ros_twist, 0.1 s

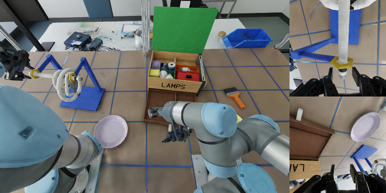R 267 -33 248, 49 46 -74, -39 87 29, 38. L 441 584 303, 36 12 -93, -93 13 -34, 46. Camera 1 -5 750, 55 3 -83, 1 -100 -2

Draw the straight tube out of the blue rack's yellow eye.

right_twist: {linear: {x: 0.000, y: 0.000, z: 0.000}, angular: {x: 0.00, y: 0.00, z: 0.00}}
right_gripper: {position: 0.038}
left_twist: {linear: {x: 0.000, y: 0.000, z: 0.000}, angular: {x: 0.00, y: 0.00, z: 0.00}}
left_gripper: {position: 0.046}
